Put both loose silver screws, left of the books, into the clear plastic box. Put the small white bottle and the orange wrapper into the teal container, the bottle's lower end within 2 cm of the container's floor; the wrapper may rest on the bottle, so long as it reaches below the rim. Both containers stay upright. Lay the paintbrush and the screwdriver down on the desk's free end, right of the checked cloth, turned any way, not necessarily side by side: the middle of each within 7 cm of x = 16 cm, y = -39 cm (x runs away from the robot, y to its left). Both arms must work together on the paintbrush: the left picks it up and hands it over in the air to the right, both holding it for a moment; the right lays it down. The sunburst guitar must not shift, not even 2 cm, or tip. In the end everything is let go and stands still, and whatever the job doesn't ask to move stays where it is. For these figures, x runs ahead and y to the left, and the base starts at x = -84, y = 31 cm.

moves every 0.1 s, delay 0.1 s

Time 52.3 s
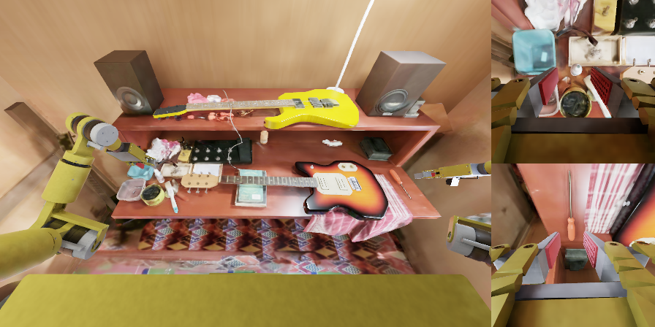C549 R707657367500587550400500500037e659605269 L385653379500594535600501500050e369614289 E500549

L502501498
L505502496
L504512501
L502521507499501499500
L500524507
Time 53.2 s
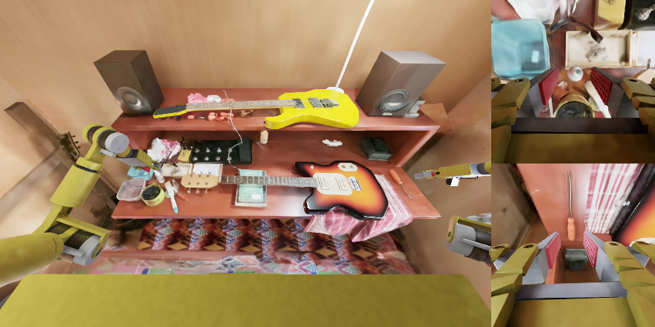C549 R707657367500587550400500500037e659605269 L385666383501594535600499499050e370617287 E500549

L500508500
L500504501500500500495
L500501500500500500495
L500500500500500500495
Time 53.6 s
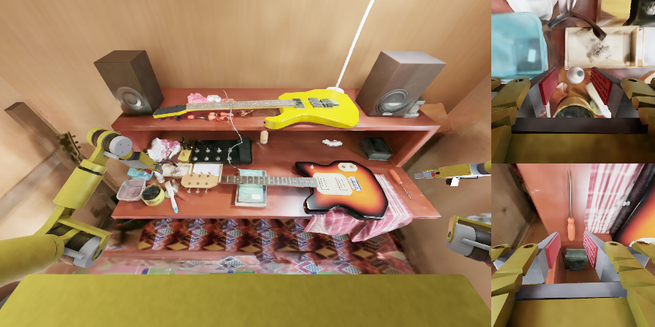C549 R707657367500587550400500500037e659605269 L385669383501594534600499499050e370618286 E500549

L500500500500500500490
L500500500500500500490
L500500500500500500490
L500500500500500500490
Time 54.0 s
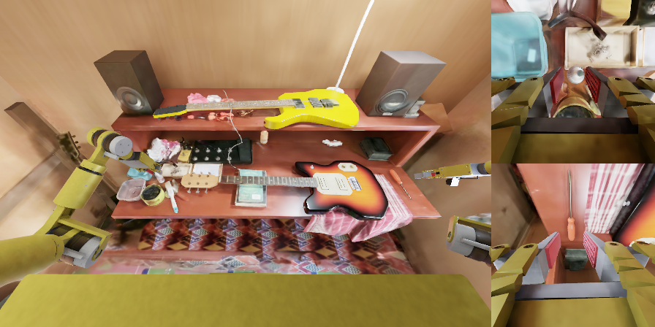C549 R707657367500587550400500500037e659605269 L385669383501594534600499499034e370618286 E500549

L500500500500500500495
L500499500500500500490
L500499500500500500490
L501500500500500500495
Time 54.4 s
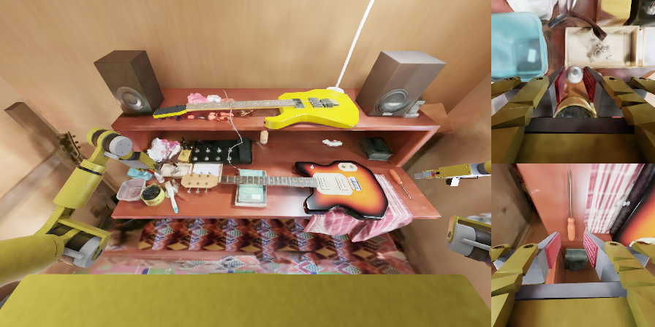C549 R707657367500587550400500500037e659605269 L385669383501594534600499499027e370618286 E500549

L500500500500500500495
L500500500500500500495
L500500500500500500505
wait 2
L500497499
L499495498
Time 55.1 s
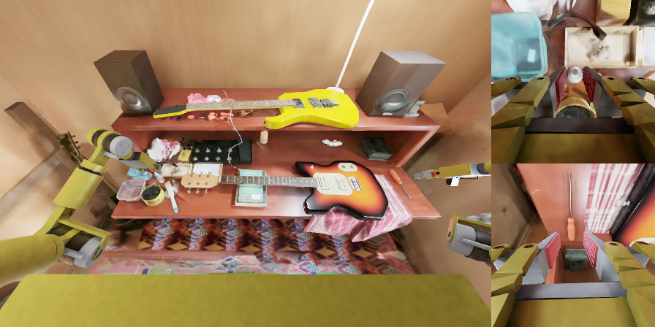C549 R707657367500587550400500500037e659605269 L386669383501594534600500499026e370618286 E500549

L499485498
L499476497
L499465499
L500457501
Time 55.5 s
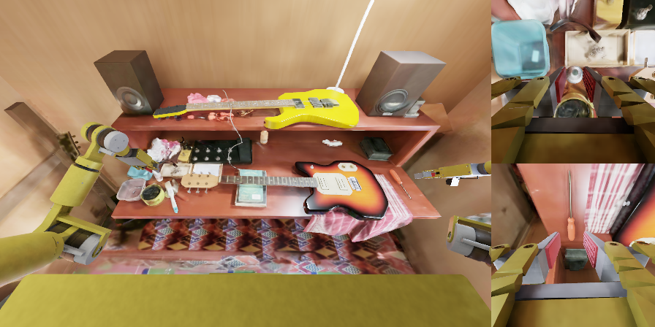C549 R707657367500587550400500500037e659605269 L386661382501594534600500499026e370616288 E500549

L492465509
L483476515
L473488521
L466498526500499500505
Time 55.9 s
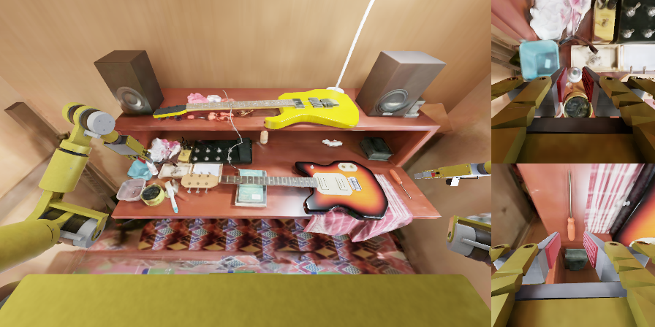C549 R707657367500587550400500500037e659605269 L381649386501594534600499499022e368608295 E500549

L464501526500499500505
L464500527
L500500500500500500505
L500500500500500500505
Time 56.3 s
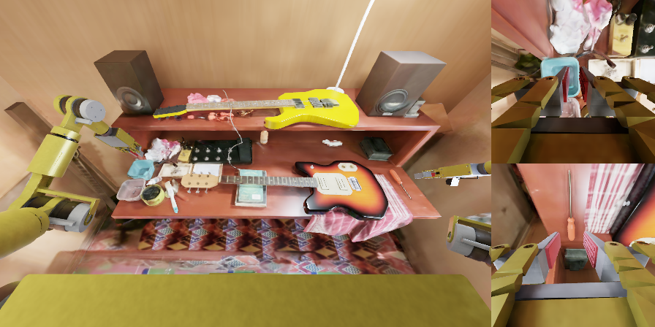C549 R707657367500587550400500500037e659605269 L368649395501594535600500499015e364600298 E500549

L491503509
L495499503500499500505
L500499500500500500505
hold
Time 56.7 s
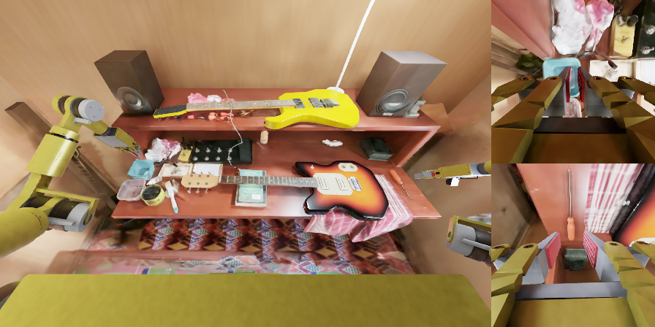C549 R707657367500587550400500500037e659605269 L367649397501594535600499499008e363600298 E500549

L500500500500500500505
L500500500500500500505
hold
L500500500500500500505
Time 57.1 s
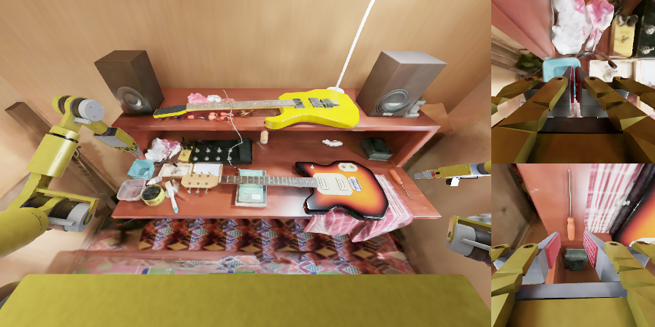C549 R707657367500587550400500500037e659605269 L367649397501594535600499499001e363600298 E500549

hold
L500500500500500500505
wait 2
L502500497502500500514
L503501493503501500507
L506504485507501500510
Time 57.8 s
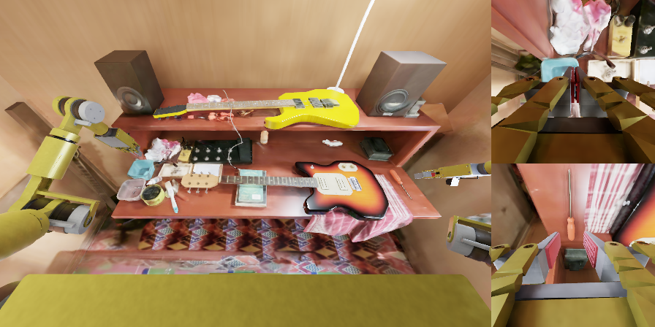C549 R707657367500587550400500500037e659605269 L368649396501593536600499498004e363603296 E500549

L509504479510501500505
L511507475510502500514
L512507475511502499512
L512508473512501499518
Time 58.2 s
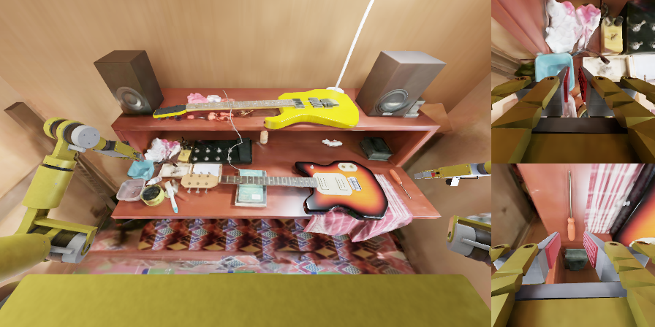C548 R707658368500587550400500500037e659606270 L373651388502587550600499496016e362617282 E500549

L511508473511501500512
L512510473510502500517
L512512474511501499511
L512517475510500499512e749506521
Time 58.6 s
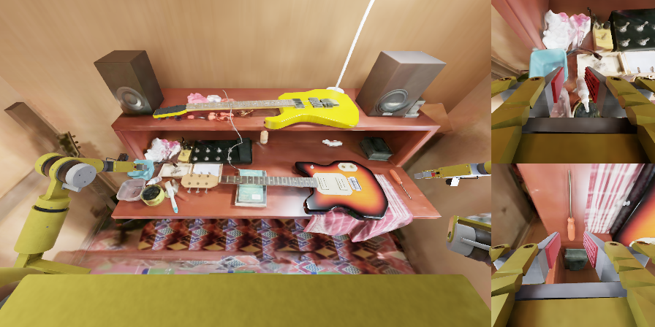C549 R706657368500587550400500500037e659605269 L375651378503576565600502493035e370629262 E500549

L523533469506500493507e696482502
L531538465502500495500e618469478
R499498499 L522524476502498496500e545476459
L511511488504499499500
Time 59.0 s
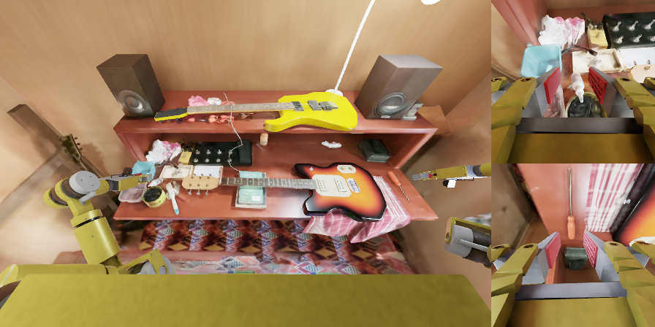C549 R709663368500586551400500500037e661609269 L383665370505568573600500493043e426636258 E500549

R500503500 L503506492
R500507500 L501502496
R500508500
R500506500
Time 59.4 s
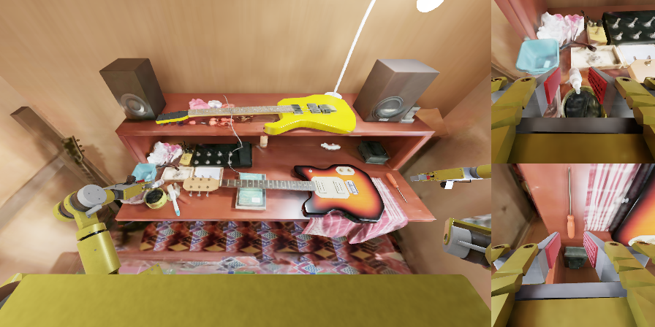C549 R706664367500586550400500500037e658607268 L380669366504567574600500494043e425636248 E500549

R500503500
R500502500
hold
hold
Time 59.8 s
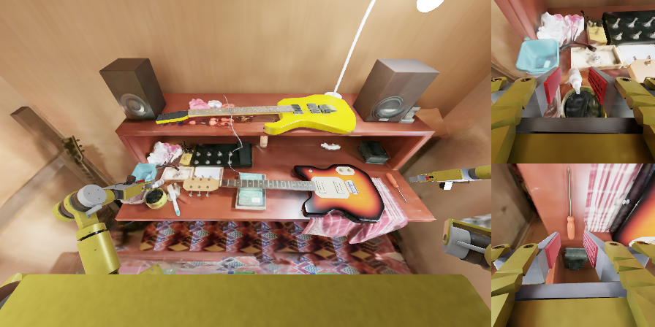C549 R706665367500586550400500500037e657608268 L380669366504567574600500494043e425636248 E500549

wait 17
L500503502
L501507504
L502515507500498500500e488506486
L502521510500496500500e485507484
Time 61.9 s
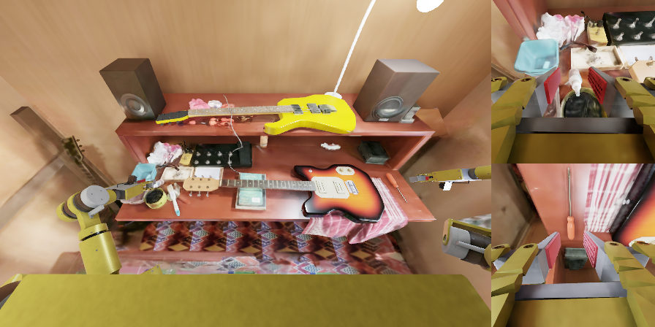C549 R706665367500586550400500500037e657608268 L381670368503566575600500496043e425636247 E500549

L503524509500497501500
L503522510501498500500
L502517509e484505492
L501514506e477507491
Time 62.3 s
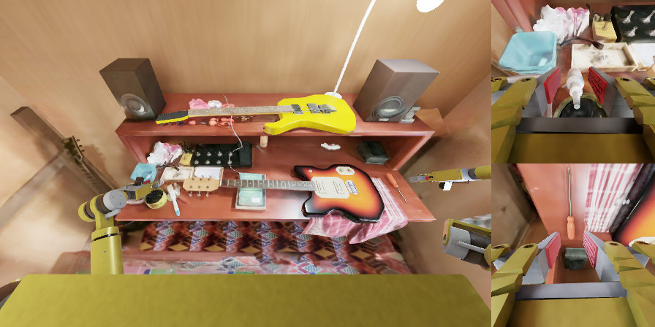C549 R706665367500586550400500500037e657608268 L381679373500565576600500500043e421638243 E500549

L500513504
L500510504
L500506504e479504494
L500504502e473506491
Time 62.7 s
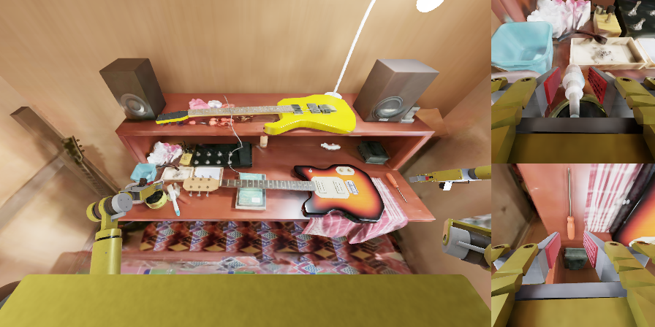C549 R706665367500586550400500500037e657608268 L382684375500565576600499501043e416640241 E500549

L499503500499500501494
L499501499499499500494
L500500500500500500488
L500500500500500500488
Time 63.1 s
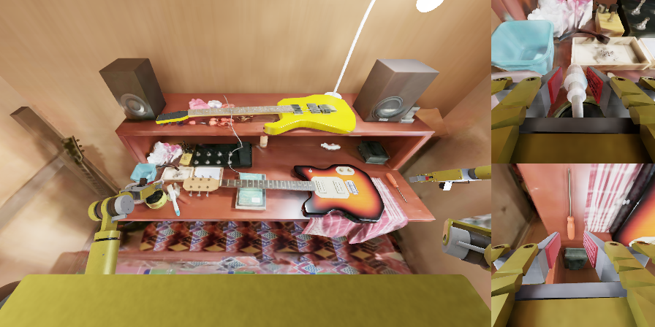C549 R708666368500586550400500500037e659609268 L383686378500565576600500501036e411642241 E500549

L499500500500500500488
L500500500500500500488
L500499500500500500494
L500500500500500500494
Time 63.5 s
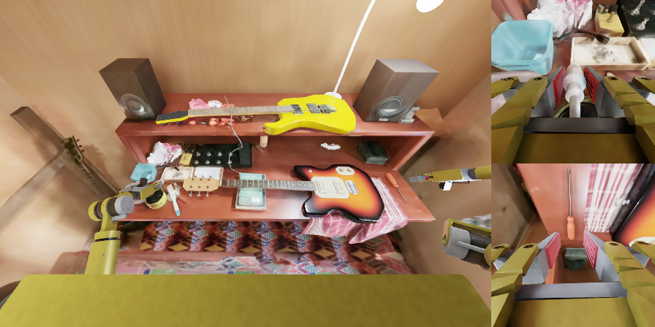C549 R708666368500586550400500500037e659609268 L383686378500565576600500500029e411642241 E500549

L500500500500500500494
L500499500500500500504
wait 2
L500498499
L500496499
L500491498e482502494
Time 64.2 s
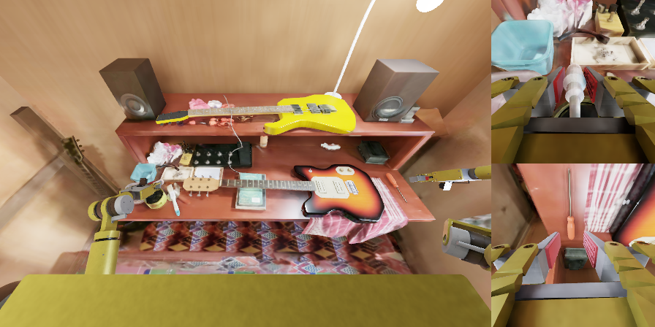C549 R708666368500586550400500500037e659609268 L383686377500566576600500500029e410642241 E500549

L500486496e476503494
L499477499493501501500
L498470502487501501500
L494464510488501501500e473489556
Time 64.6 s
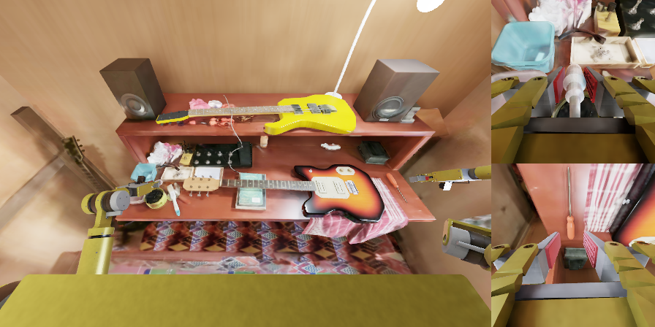C549 R706665367500586550400500500037e657608268 L382679373500572569600500501029e402641244 E500549

L491468512487500500500e470483559
L483477518487500501500
L478485523489500501500
L473491523489500500500
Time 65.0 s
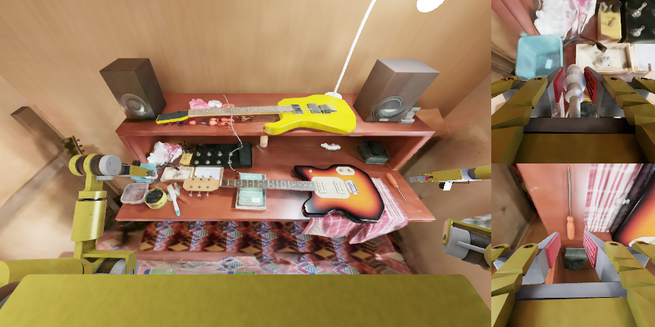C549 R706665367500586550400500500037e657608268 L377668378500585553600500500029e392632269 E500549

L472494524488500500500
L472495524488500500500
L472495523488500500500
L480502519489500501500
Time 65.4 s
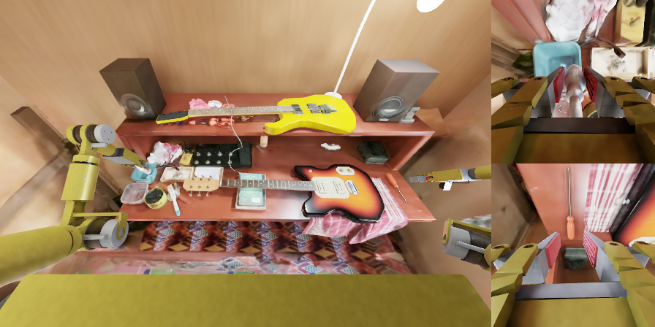C549 R708666368500586550400500500037e659609268 L367669390501593536600499499029e383618291 E500549

L488509516490500501500
L494517511490500500500
L499521509491500500500
L500519507492500500500
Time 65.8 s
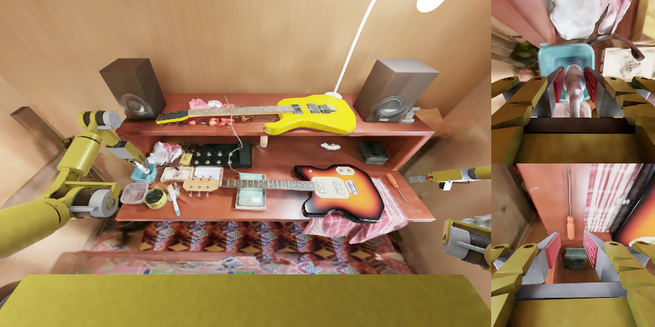C549 R708666368500586550400500500037e659609268 L363675396500598521600500499029e380599305 E500549

L500517505493500500500
L500511504496499500500
L498505502
R500502500e502511502 L499509503e496506502
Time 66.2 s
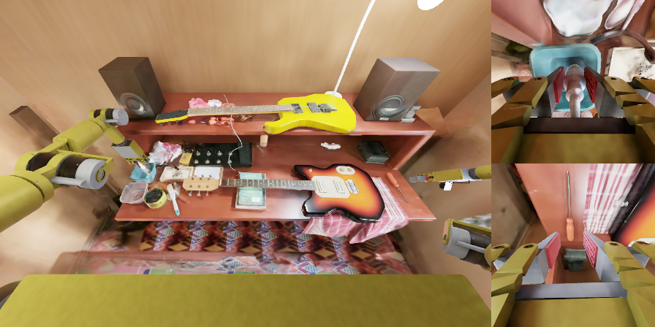C549 R706664370500587550400500500037e657607271 L361678401500599513600500500029e379576317 E500549

Re503510503 L500509502e495511501
R500496500 L501505501
R501496500 L499504502
R500494499 L499501501499500500514
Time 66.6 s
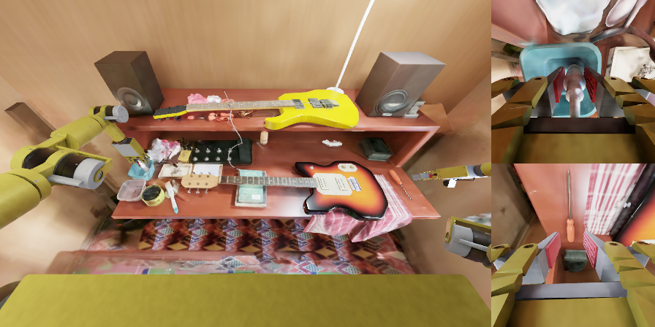C548 R705659373500586550400500499037e658605274 L361675402500599513600499501029e378572318 E500549

R500495499 L499501500499500500514
R500497501e499495501 L499502501500500500511
R500496500e499492500
R500495499e499492500 L493500498e502499499
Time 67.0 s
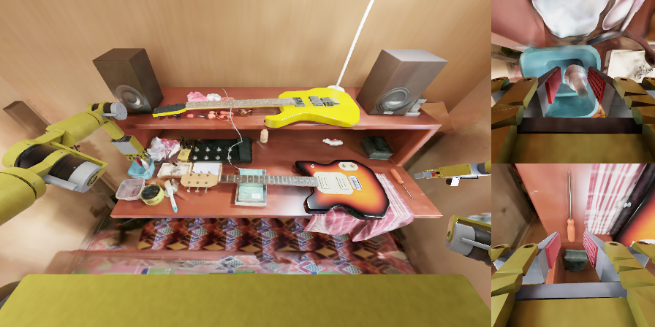C548 R706657368500587550400500500037e659605271 L363674400501599513600498500041e378571317 E500549

R500496500e498493500 L498500499e506500499
Re498493500
R499498500e498493500 L496499501
L495500499e503500499
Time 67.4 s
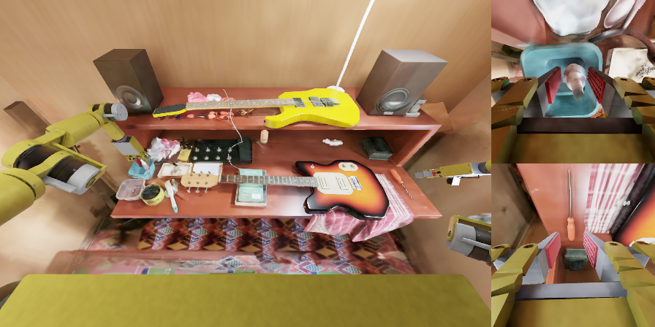C548 R706657368500587550400500500037e659605271 L363674400501599513600499500041e378571317 E500549

Re498494500 Le503505497
Re498492499 L503501500
Re498492500
L497499499e505500499
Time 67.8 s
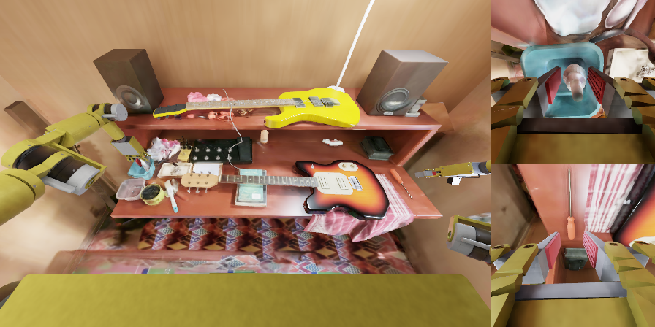C548 R707656369500586551400500500037e659605271 L363674400501599513600499500041e377571317 E500549

Le505504498
L504501501
hold
hold
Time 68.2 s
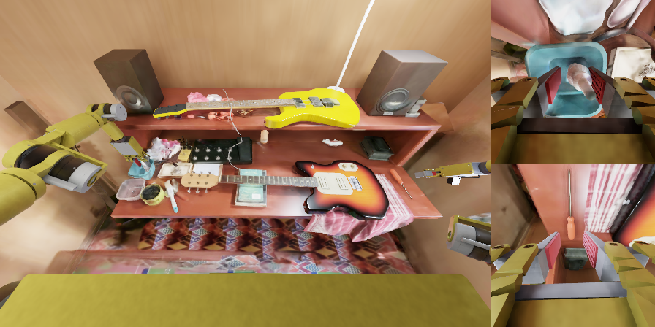C549 R706656368500586550400500500037e659605270 L362674399501599513600499500041e378571316 E500549

hold
hold
hold
hold
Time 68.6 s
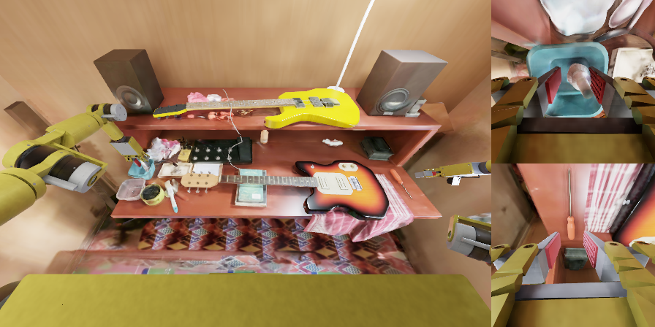C549 R706656368500586550400500500037e659605270 L361674399500599513600500500041e378571316 E500549

hold
hold
L502499500500504500500
L503498500500508500500
L503488497500508500500
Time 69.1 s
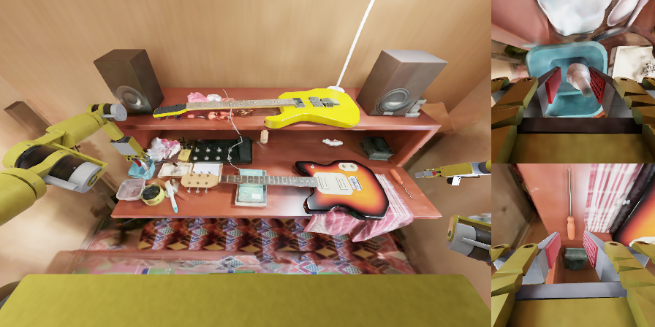C549 R706656368500586550400500500037e659605270 L362674399501599513600500496041e376572315 E500549

L502479493501507500500
Re502502502 L501472486502502500500e454555470
Re502506502 L496472478502498501500e458545471
R501504501 L496481484501498501500
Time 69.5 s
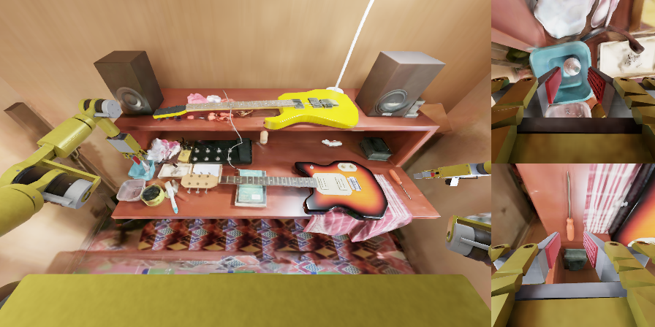C548 R704656373499587550400500499037e658604274 L362665398502599514600499491041e367582312 E500549

L497490489500498500500
L500495494
hold
hold
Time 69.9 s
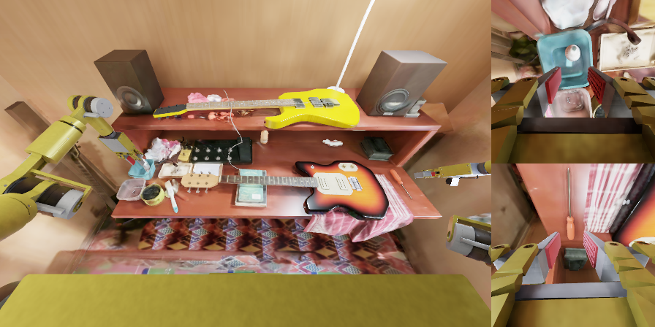C549 R706657368500586550400500500037e659605269 L363661391501599514600500492041e362588305 E500549

hold
R490499500500499500500 L502498495500497500500
R480499501500497500500 L506496489499495500500
R460499502500493500500 L515494477497490500500
R443499503500490500500 L522491467496485500500
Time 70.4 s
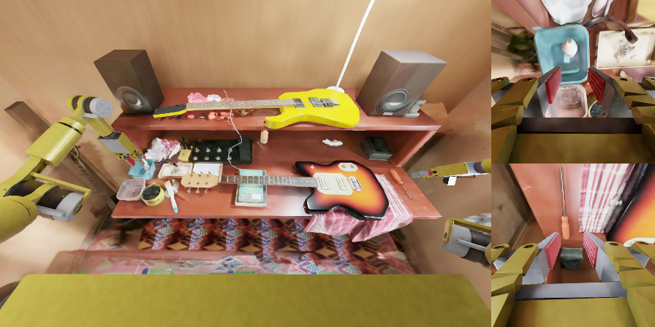C548 R700656369498586550400500496037e657608270 L366659387500599512600500499041e362591304 E500549

R435499503500488500506 L534495464496483499500
R432499503500488501506 L542498465496481499500
R432498503500488500507e475518506 L548500466496481499496
R432499503500488500500e474517508 L550502467496481499500
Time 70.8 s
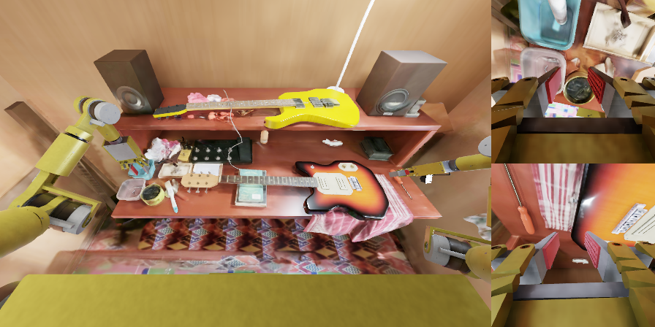C548 R672655370489587549402500479041e649616270 L380657372498600505596500528041e367600301 E500549

R430499503500487501500 L549507469497483498495
R431499501500487500500 L549510471498486498500
R432499500500487500500 L541518475498493499500
R431500500500486501500 L536524480499498500500
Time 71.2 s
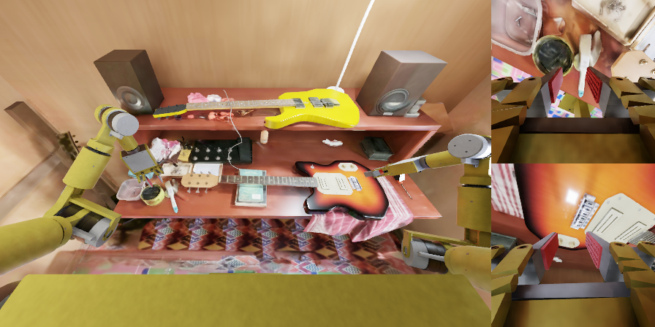C548 R642654371480587546408500461043e639622272 L400660359499600501586500551037e379611298 E500549

R432500499500486500500e471510511 L524518486e518518489
R432500498500486500500e467509512 L514512491
R430500499500486501500 L508506496
R430500499500486500500 L502502499
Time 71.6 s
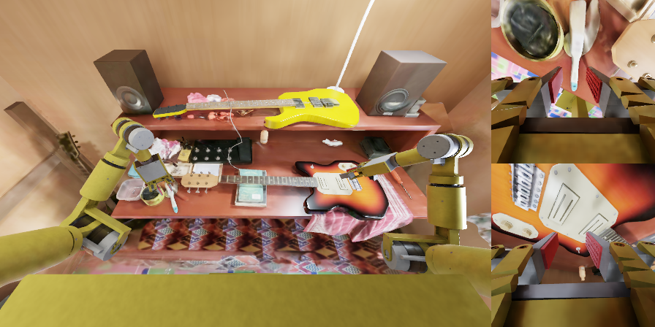C548 R612655370471587540418499442043e628625277 L409667353499600500585501552037e385617294 E500549

R431500498500486500500
R430500498500486501500
R434500498500487500500e465501513
R437500497500487500500e463500513
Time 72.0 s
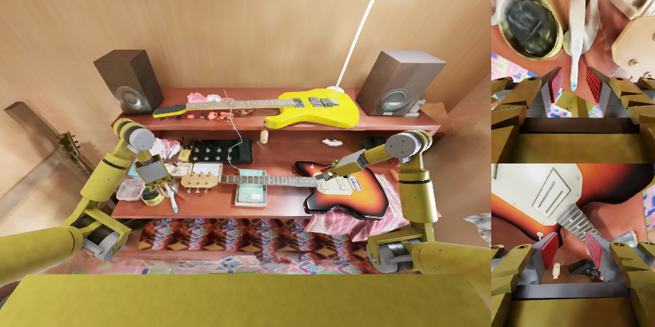C548 R586655369464587534431499428043e619626281 L409667353499600500585501552037e385617294 E500549

R452499498500490501500
R471499499500494500500
R487499500
R497500500
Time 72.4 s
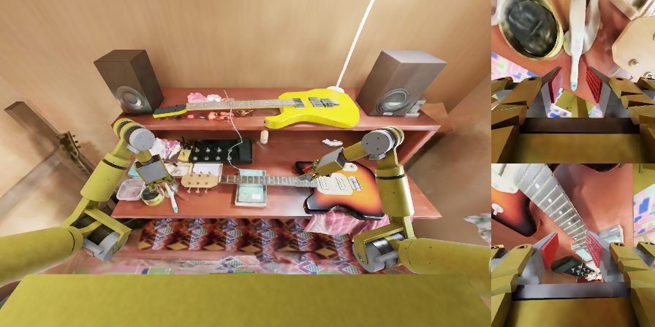C548 R566655368459587528442499419043e608626285 L409667353499600500585501552037e385617294 E500549

hold
hold
L500505500500501499500
L500510500
L500520499500503500500
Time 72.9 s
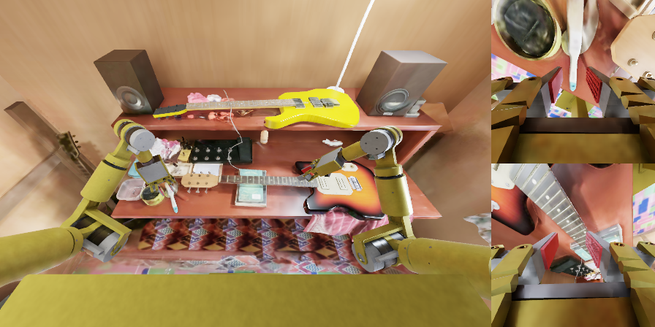C548 R565654368459587528442499418043e608626285 L410668354500600500586500551037e385618293 E500549

L501529500500505500500
L501529499500503500500
L500525498500502500500
L500520498
